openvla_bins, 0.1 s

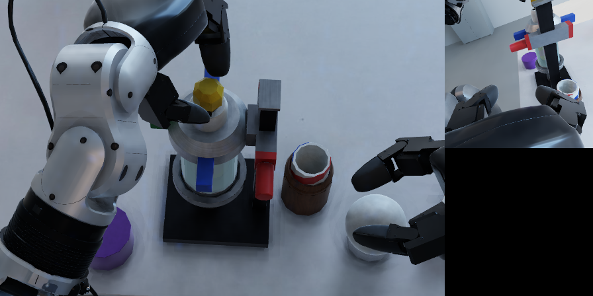R 123 51 782, -93 21 31, 8 -69 72, 50, tips -16 45 128, -18 104 126, -50 35 57. L -13 -49 739, 41 51 76, 34 -85 40, 34, tips 7 58 126, 8 99 133, 44 38 56. Camera 863, 0 -46 -89

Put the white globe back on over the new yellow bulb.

133 129 136 129 155 124 192 128 126 128 128 130 128 128 128 128 115 134 124 124 133 119 111 128 128 128 128 128 128 128 128 128
